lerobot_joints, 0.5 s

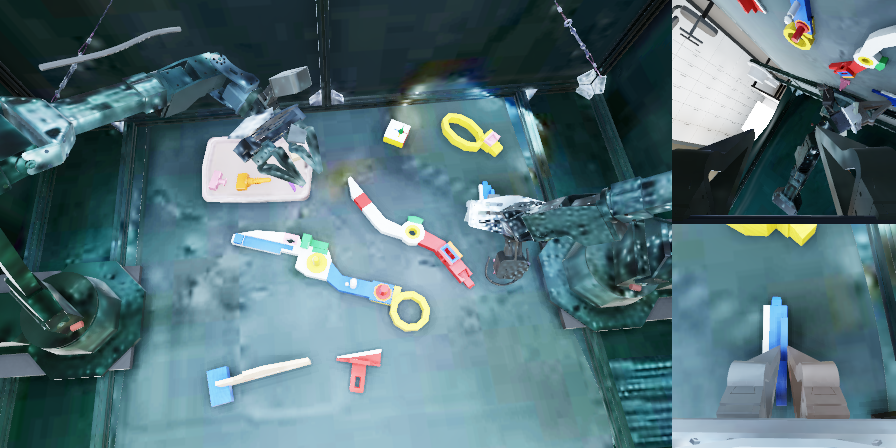R joints -15 -9 64 -49 42 -58, 151 -308 24, 50 -7 -86, -13 -99 1, 6. L joints 47 20 7 -70 83 83, 163 47 195, -69 -63 -35, 71 -50 -51, 54. Camera -168 27 795, 37 -3 -93, -9 -100 -1
{"right_j1.pos": -14.8, "right_j2.pos": -9.0, "right_j3.pos": 64.2, "right_j4.pos": -48.5, "right_j5.pos": 41.6, "right_j6.pos": -57.7, "right_grip.pos": 10, "left_j1.pos": 47.3, "left_j2.pos": 20.2, "left_j3.pos": 7.2, "left_j4.pos": -70.1, "left_j5.pos": 83.3, "left_j6.pos": 83.5, "left_grip.pos": 98}

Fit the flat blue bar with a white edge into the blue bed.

{"right_j1.pos": -14.1, "right_j2.pos": -14.6, "right_j3.pos": 61.9, "right_j4.pos": -42.4, "right_j5.pos": 46.6, "right_j6.pos": -67.3, "right_grip.pos": 0, "left_j1.pos": 50.4, "left_j2.pos": 19.7, "left_j3.pos": 8.1, "left_j4.pos": -67.5, "left_j5.pos": 83.7, "left_j6.pos": 85.4, "left_grip.pos": 22}
